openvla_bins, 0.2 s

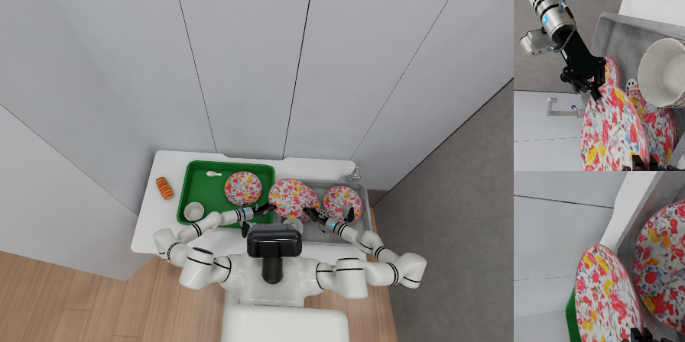R 234 191 1336, -68 -35 65, 30 67 68, 3. L 84 180 1338, 85 -11 52, -34 63 70, 7. Camera 1435, 0 -46 -89

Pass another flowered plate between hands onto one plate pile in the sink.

128 128 128 128 128 128 0 120 129 123 128 128 128 103
